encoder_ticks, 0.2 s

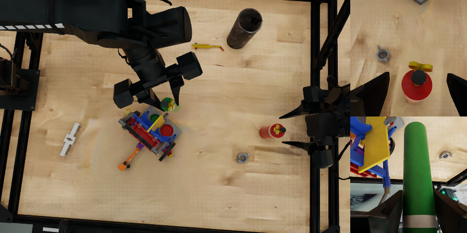R joints 6 111 99 -54 36 -113, 54 1 204, 55 39 -74, -42 89 17, 30. L joints 60 30 25 -52 34 41, 84 297 127, 10 -70 -71, -99 -14 -1, 57. Camera 148 21 756, -12 -1 -99, -7 100 0
2121,3306,3173,1438,2454,760,30,2729,2394,2333,1460,2431,2510,57

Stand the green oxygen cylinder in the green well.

2172,3334,3164,1384,2486,834,0,2729,2394,2333,1460,2431,2510,58
